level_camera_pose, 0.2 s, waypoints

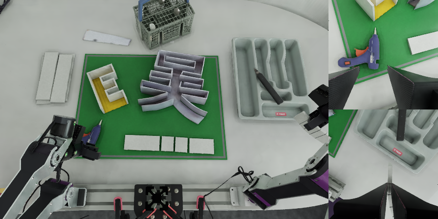R 482 700 226, 0 100 0, 85 0 52, 7. L -263 779 164, 9 95 29, 96 0 -29, 51. Camera 861, 1 94 35, 100 -1 0
R621675307500600500585500552007 L434695291509595529596500471051

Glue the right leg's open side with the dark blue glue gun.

R621675306500600500585500552000 L433704290510595529596499471044
